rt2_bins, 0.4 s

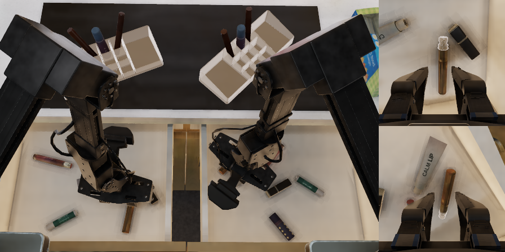R 280 -123 -108, 18 11 -98, 56 80 20, 30. L 198 121 -109, 6 -11 -99, -13 -99 10, 34. Camera -13 -8 810, 39 -1 -92, 1 -100 2

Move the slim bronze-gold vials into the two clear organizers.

0 130 130 110 128 128 128 138 129 126 109 128 128 128 127
